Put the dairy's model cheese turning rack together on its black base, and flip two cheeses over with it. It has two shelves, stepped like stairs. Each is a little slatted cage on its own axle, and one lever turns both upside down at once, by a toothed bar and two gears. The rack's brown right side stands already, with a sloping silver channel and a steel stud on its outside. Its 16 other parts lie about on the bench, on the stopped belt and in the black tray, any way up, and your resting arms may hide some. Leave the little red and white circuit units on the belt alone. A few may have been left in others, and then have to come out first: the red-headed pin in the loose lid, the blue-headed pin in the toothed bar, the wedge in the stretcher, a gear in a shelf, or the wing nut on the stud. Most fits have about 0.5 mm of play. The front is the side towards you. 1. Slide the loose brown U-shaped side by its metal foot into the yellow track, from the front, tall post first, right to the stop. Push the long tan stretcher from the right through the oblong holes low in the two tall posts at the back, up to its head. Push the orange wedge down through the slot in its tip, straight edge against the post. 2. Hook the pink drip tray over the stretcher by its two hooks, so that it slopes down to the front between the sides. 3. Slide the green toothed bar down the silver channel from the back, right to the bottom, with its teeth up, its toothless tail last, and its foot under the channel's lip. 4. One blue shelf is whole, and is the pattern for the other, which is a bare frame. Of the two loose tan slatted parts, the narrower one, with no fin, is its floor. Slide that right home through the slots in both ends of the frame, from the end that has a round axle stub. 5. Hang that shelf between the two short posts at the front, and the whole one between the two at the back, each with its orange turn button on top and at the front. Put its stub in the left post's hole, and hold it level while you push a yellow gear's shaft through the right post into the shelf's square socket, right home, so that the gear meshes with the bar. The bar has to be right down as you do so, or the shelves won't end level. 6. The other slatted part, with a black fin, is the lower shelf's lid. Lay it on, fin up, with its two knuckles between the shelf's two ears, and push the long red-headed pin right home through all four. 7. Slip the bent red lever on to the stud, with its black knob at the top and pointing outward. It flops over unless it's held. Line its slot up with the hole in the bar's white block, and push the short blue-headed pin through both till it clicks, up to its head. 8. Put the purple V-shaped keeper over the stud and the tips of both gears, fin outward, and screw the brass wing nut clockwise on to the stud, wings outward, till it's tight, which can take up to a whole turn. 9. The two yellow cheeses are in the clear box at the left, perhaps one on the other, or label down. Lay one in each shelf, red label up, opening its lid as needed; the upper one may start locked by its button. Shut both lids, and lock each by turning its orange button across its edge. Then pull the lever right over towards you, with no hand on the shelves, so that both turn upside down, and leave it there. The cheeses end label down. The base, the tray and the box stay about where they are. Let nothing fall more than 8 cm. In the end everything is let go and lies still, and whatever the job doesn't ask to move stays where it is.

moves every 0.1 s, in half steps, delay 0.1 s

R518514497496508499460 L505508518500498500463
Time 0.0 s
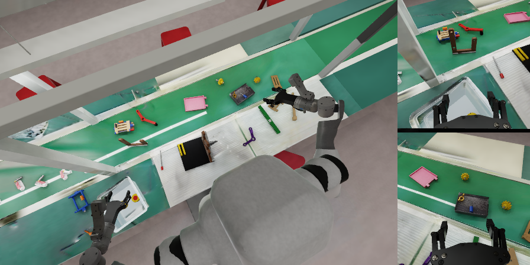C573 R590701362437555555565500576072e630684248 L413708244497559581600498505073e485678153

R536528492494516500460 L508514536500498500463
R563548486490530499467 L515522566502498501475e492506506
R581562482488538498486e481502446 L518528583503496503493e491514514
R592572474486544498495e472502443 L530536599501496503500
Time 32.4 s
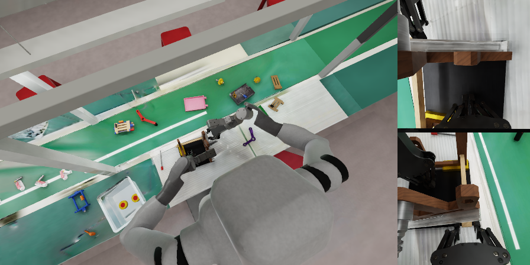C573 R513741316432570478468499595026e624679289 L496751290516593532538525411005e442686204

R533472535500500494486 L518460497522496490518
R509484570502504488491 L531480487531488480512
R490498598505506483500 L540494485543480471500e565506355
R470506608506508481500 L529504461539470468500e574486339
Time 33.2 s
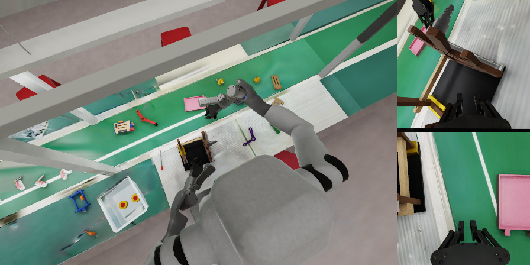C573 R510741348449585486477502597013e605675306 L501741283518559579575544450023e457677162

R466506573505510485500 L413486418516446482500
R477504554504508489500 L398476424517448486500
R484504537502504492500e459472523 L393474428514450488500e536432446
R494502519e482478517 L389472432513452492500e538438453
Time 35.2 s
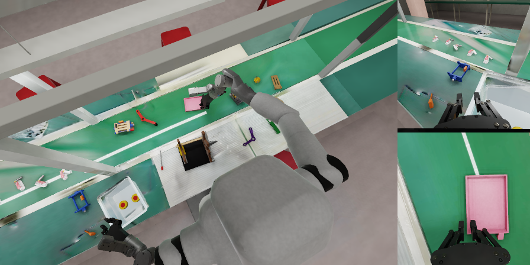C573 R504743363458590493483500599013e589667316 L392717209414529542543498590023e480640135

L415544410506480489500
L432574428498482493500
Re502490507 L448596444492484500500e490586526
Re502488507 L468600469491484501500e497596535
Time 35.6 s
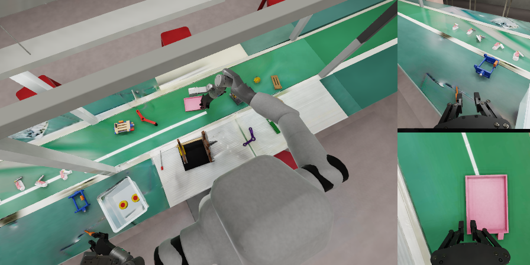C573 R503743363457590492483501599013e590667316 L377730191411534531531495595023e481649137

R505500504 L479594481493482502500
L487570494495488503500
L492552498496492501500
L496526501
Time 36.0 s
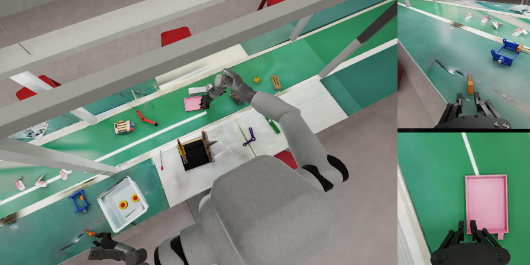C573 R504743363458590493483500599013e590665316 L373746187408534519521501598023e480664143

L499508504
hold
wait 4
L492504506
L484508512502504501500
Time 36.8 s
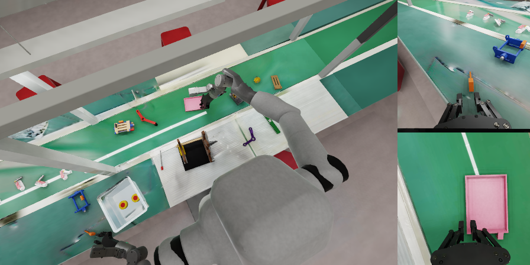C573 R504743363458590493483500599013e590665317 L372748187408534518520502598023e479666145

L476514517503508499500
L469516520503508499500
L465514516
L465512512
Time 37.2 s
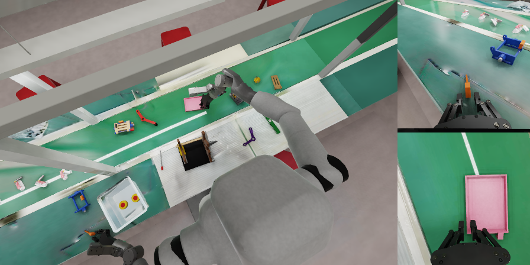C573 R504743363458590493483500599013e590665317 L367751190409534523524500597023e476669147

L477508507
L486504506
L495504503500500500477
L499502502500500500477
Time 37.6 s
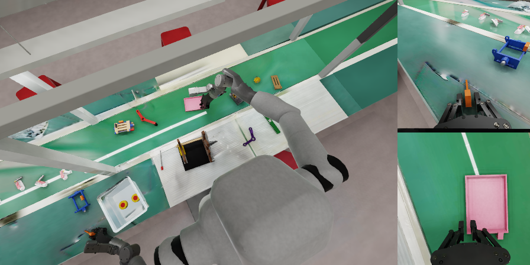C573 R504743363458590493483500599013e590665317 L363753191409534523524500597018e473671149

L500500500500500500488
L500500500500500500491
L500500500500500500491
L500500500500500500492
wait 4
L500480500
L500460500
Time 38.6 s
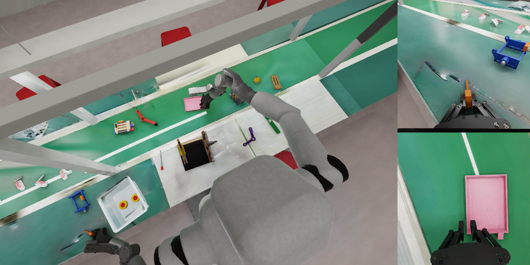C573 R504743363458590493483500599013e590665317 L363752191409534523524500597010e473670149

L506438514499514496491
L512428529499526491491
L520416550497536491491
L530410570497542489491
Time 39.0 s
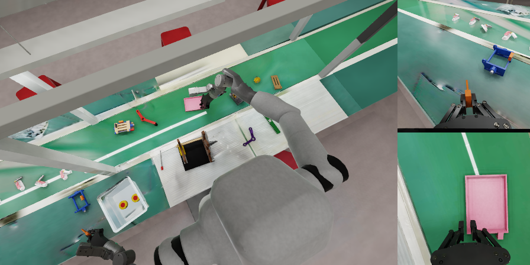C573 R504743363458590493483500599013e590665317 L365740196414538533536499593010e473660143

L538414587496538492491e503434476
L542422593495530494491e513462485
L547432603497524497491
L548440607494522500491
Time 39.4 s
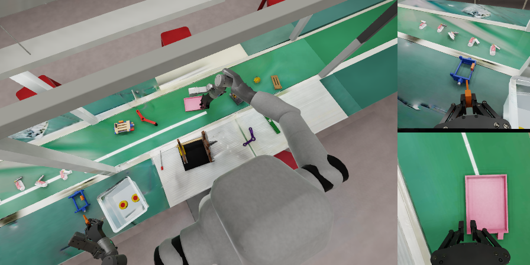C573 R504743363458590493483500599013e590665317 L373725213426544551557499582010e472648138

L556458614492520500491e497512503
L560470617491520501491e495530509
L559482619493518502491
L563494620491520503491
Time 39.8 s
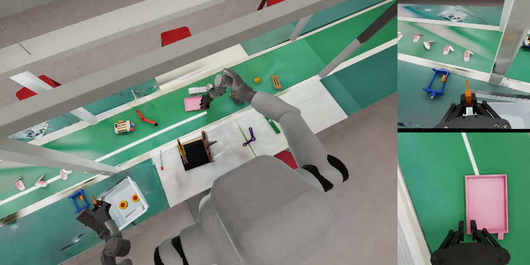C573 R504743363458590493483500599013e590665317 L384718235434548557567505574010e469649139

L567508620486522504491
L567518620484522503491
L567522620480524504491e421546559
L566522617475526507491e418548575
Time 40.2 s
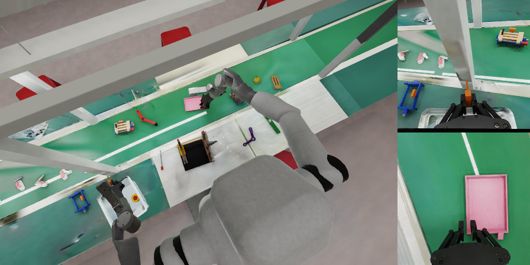C573 R504743363458590493483500599013e590665317 L396721257440554559576516563010e455655147

L570518610470536509491
L573516603465544510491
L571510581466548508491
L569504568467550506491
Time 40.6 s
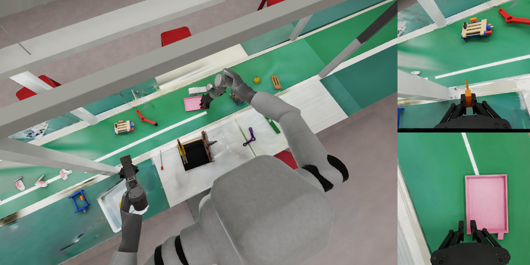C573 R504743363458590493483500599013e590665317 L411727277453566559588533534010e439660162

L569500555469552505491e454494561
L570494549472552504491
L571494541474554502491
L571490541477556501491
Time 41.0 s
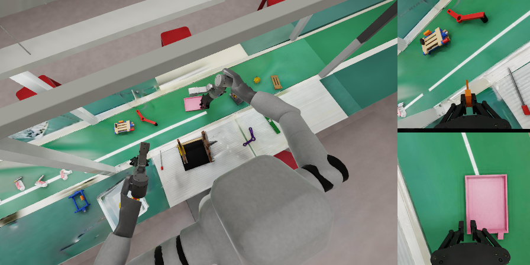C573 R504743363458590493483500599013e590665317 L427728288474579556592538490010e428659176

L569490534477554501491
L571488533477554499491
L572486531477554499491
L571484533477554501491
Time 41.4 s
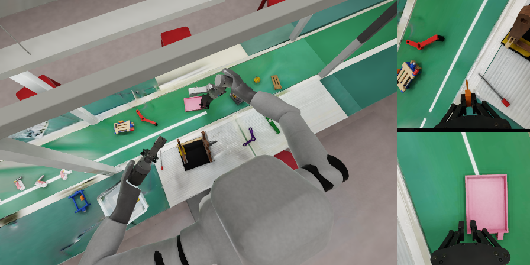C573 R504743363458590493483500599013e590665317 L443727293496588547579531447010e422656190

L574482532474554502491
L573480534471552506491
L571480533468546509491
L572478531467542511491
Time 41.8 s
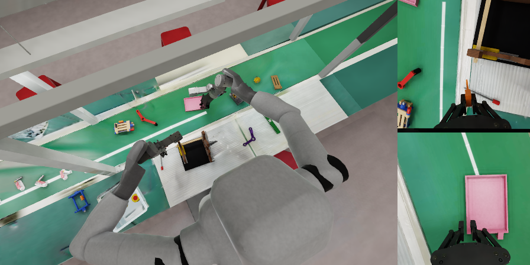C573 R504743363458590493483500599013e590665317 L458725298509597524552516416010e419654211

L561484526471532512491
L552490523473522512491
L527512513484510510491e521468572
L510528509496504505491e509484530
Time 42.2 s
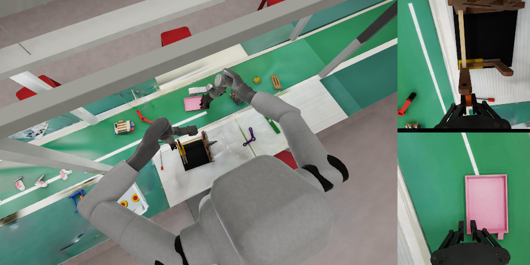C573 R504743363458590493483500599013e590665317 L471723302505600502533501405010e423648236

L498522499
L501506498
hold
hold
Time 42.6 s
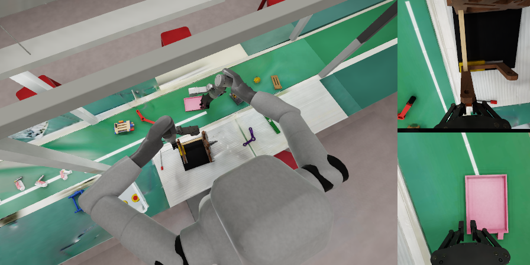C573 R504743363458590493483500599013e590665317 L471726303503600501532500405010e424646239

L503504499
L503506499
L501508496
L501508496e497482503
L501506498e497480503
hold
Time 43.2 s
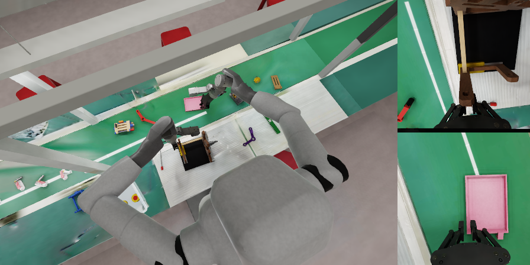C573 R504743363458590493483500599013e590665317 L471728302504600501532500405010e424646240

hold
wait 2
L500504500501500498508
L502506501
L501508498
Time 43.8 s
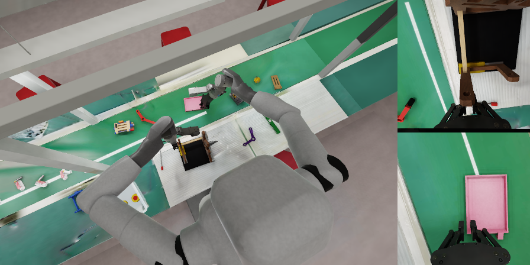C573 R504743363458590493483500599013e590665317 L471728303504600502531500405010e424644240

L501506498e500482506
L501506498e500478508
L497504501
L500508500
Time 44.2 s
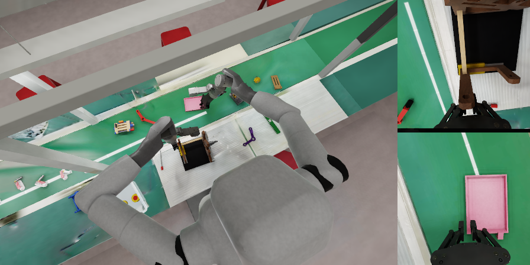C573 R504743363458590493483500599013e590665317 L472729302504600501532500405010e424643241

L500506500
L501506498
L503508499e502490507
L503510499e502490507
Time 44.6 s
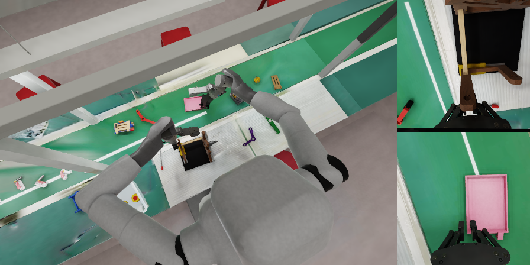C573 R504743363458590493483500599013e590665317 L471731303504600502532500405010e424643241

L500504500
L500500500
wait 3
L499498502
L499496504
L499496504
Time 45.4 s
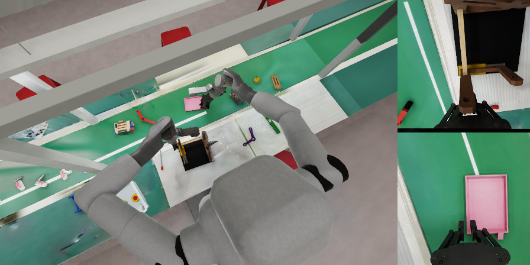C573 R504743363458590493483500599013e590665317 L471731303504600501532500405010e424641242

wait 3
L500504500
L498506499
L499506497
L501508498
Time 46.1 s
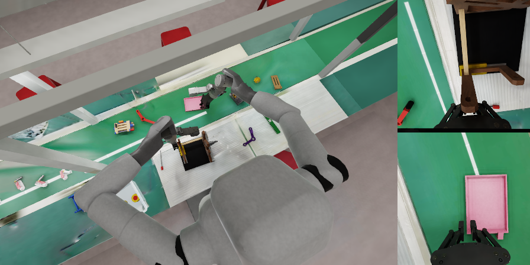C573 R504743363458590493483500599013e590665317 L471731303504600502531500405010e424641242

L501510498
L500508500
L500508500e502494507
L500510500e502494507
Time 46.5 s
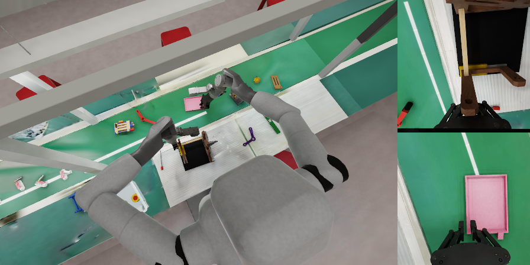C573 R504743363458590493483500599013e590665317 L471732303504600501532500405010e425642242

L500500500
L500500500
hold
hold
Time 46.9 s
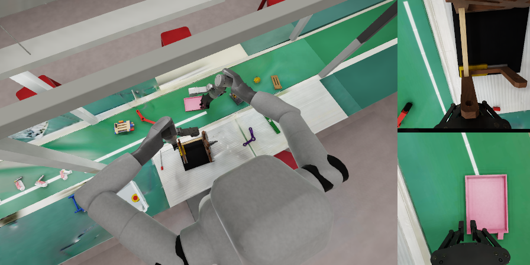C573 R504743363458590493483500599013e589665317 L471733303504600501532500405010e425641243

hold
R489502482494498498500
R478502462489496496500
R462504435480494496500
R452506418476492497500
R443508402473492494500
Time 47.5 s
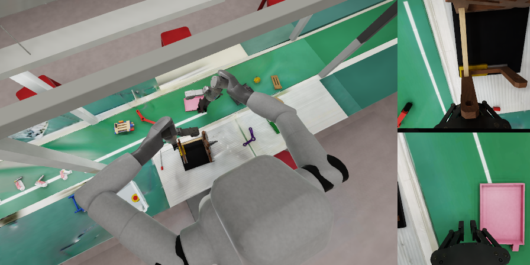C573 R499744354460590481480511597013e585666316 L471733303504600501532500405010e425641243

R441508393471492493500
R445506403475492494500
R454508419477494493500
R468508442483496495500e453488496
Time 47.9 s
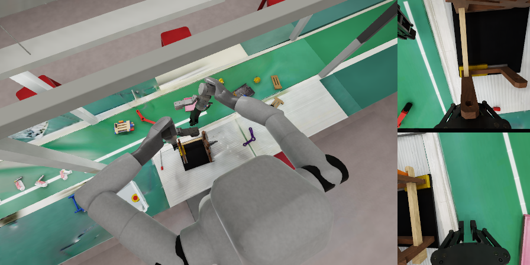C573 R488745333466586462475531592013e573666314 L471733303504600501532500405010e425641243

R477508459489498496500e465486497
R495508488
R497502497
hold
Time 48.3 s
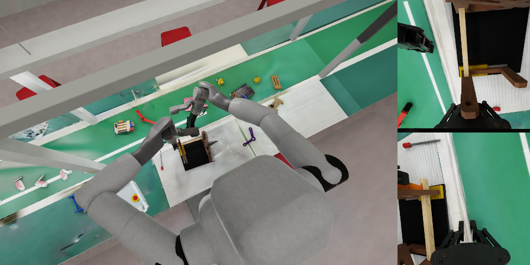C573 R484746326469584455475538589013e567665313 L471733303504600501532500405010e425641242

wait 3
L498502499
L498506499
L496508499501498498500
L496508499
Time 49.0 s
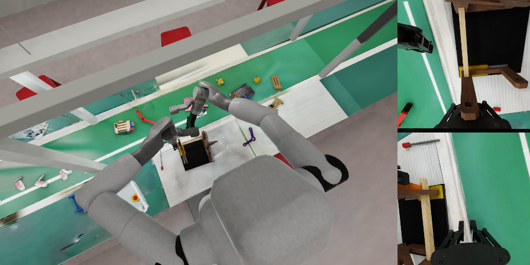C573 R484746326468584455475538589013e567665313 L471734303504600502531500405010e425641242

L498508499
L500508500
L500508500
L499508502
